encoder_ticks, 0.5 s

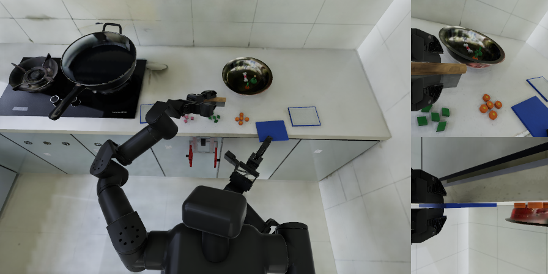R joints -6 -10 42 -106 120 75 39, 482 -261 5, 83 -56 0, 0 0 100, 7. L joints -73 37 -62 -98 3 29 -41, 643 4 97, 58 -62 -53, -67 0 -74, 20. Camera -13 26 961, 47 1 -88, 3 -100 0
1977,1932,2525,843,3410,2905,2496,7,1222,2466,1339,928,2085,2374,1578,20

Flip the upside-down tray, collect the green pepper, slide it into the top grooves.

2048,1870,2560,715,3435,2904,2513,0,1222,2466,1339,928,2085,2374,1578,6
